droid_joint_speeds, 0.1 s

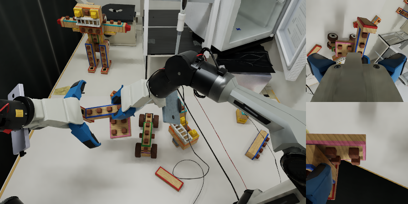R joints 43 84 -78 12 57 -103, 269 58 211, 29 52 -80, -92 -9 -39, 29. L joints -36 51 -58 1 63 2, 228 120 238, 54 -41 -74, 84 28 46, 47. Camera -136 -16 705, 66 -5 -75, -3 -100 5

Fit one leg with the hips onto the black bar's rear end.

[0.10, 0.12, -0.25, -0.35, -0.02, 0.94, 1.00, -0.01, 0.00, 0.00, 0.00, 0.01, -0.01, 0.67]
